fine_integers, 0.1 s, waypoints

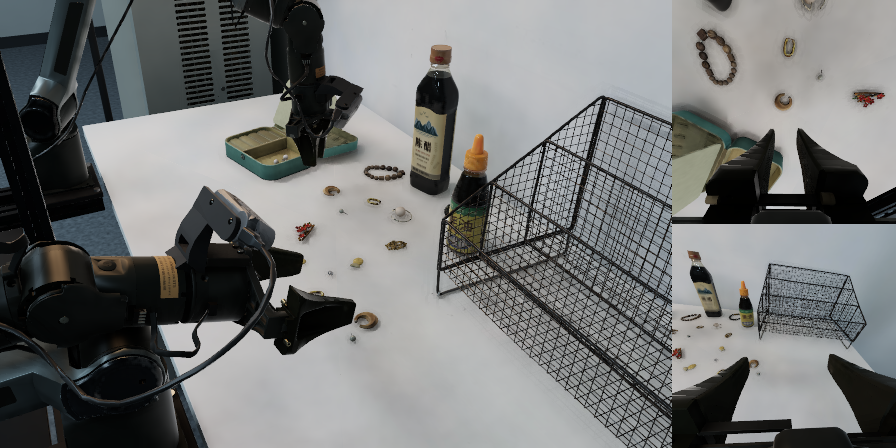R 181 -296 150, 95 -1 -30, 3 -99 13, 100. L 375 119 69, 3 -2 -100, -74 -67 -1, 26. Camera -8 -715 507, 38 76 -53, 89 -45 0
18149,-29641,15007,24589,1507,18011,9980,37463,11863,6924,28657,-12717,577,2564

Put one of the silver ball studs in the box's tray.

18151,-29644,15023,24584,1508,18013,9980,38136,7953,6219,28654,-12800,515,2671
